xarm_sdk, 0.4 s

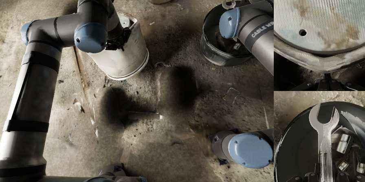R 522 -507 222, 28 -6 -96, -21 -98 0, 25. L 540 17 295, 3 1 -100, 29 -96 0, 0. Camera 137 -46 847, 32 10 -94, -28 -94 -19
right.set_servo_cartesian([521.9, -506.7, 221.9, -179.9, -16.5, -12.4])
right.set_gripper_position(239)
left.set_servo_cartesian([539.8, 17.0, 295.4, 179.8, -1.9, 16.7])
left.set_gripper_position(0)

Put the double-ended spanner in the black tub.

right.set_servo_cartesian([525.9, -513.4, 223.5, -179.8, -16.8, -12.5])
right.set_gripper_position(0)
left.set_servo_cartesian([541.6, 18.5, 296.0, 179.9, -2.4, 16.9])
